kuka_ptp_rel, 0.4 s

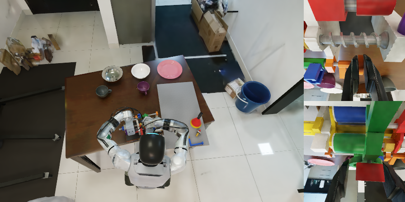R joints -88 -26 79 3 -39 -24 74, 311 46 147, 49 14 -86, -29 96 -1, 50. L joints -60 53 -53 11 31 -38 -75, 314 167 108, 19 7 -98, -30 95 1, 9. Camera -181 -16 1235, 51 3 -86, 7 -100 0

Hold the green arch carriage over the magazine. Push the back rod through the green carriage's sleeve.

R: PTP_REL {A1 0.00, A2 -0.04, A3 0.00, A4 0.02, A5 0.00, A6 -0.02, A7 0.10}
R: GRIP(46.8)
L: PTP_REL {A1 -0.32, A2 -0.34, A3 0.18, A4 0.35, A5 -0.41, A6 -0.63, A7 0.50}
L: GRIP(0.0)
